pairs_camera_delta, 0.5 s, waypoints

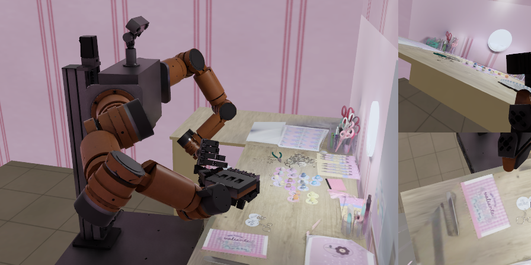R 94 250 1447, -14 85 50, -95 2 -31, 50, tips -96 -74 149, -103 -125 153, -80 -143 150, -37 -90 43, -19 -109 34. L 128 159 1911, 92 39 -7, 21 -62 -75, 0, tips -101 86 136, -85 95 132, -44 81 109, -37 91 42, -18 109 34. Base. Camera 856, 0 -94 -34

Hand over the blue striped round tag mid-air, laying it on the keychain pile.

R: position x=+0 y=+0 z=+0 grip=-1 thumb thumb_x=+0 thumb_y=+0 thumb_z=+0 index index_x=-1 index_y=-1 index_z=+0 middle middle_x=+0 middle_y=+0 middle_z=+0 ring ring_x=+0 ring_y=+0 ring_z=+0 little little_x=+0 little_y=+0 little_z=+0 | L: position x=+8 y=-25 z=+2 rotation rx=+10.2 ry=-11.2 rz=+20.0 grip=-1 thumb thumb_x=+0 thumb_y=+0 thumb_z=+0 middle middle_x=+0 middle_y=+0 middle_z=+0 ring ring_x=+0 ring_y=+0 ring_z=+1 little little_x=+0 little_y=+0 little_z=+1 | base forward=+0 left=+0 turn_left=+0.0
